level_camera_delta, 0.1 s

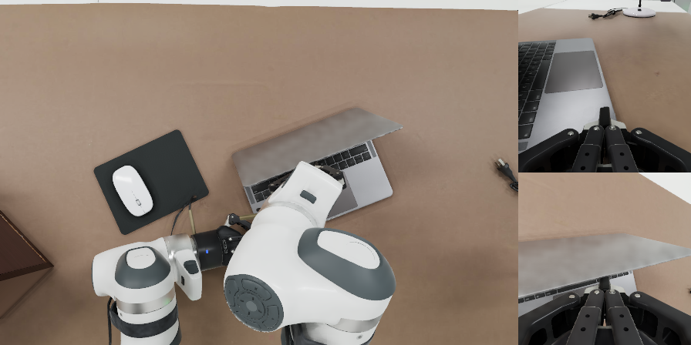R 107 691 82, 31 81 50, 90 -43 13, 0. L 33 856 -46, 92 35 18, 20 0 -98, 0. Camera 879, 1 99 11, 100 -1 0

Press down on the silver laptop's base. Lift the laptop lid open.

R496500499499499500500 L497515498499501504499
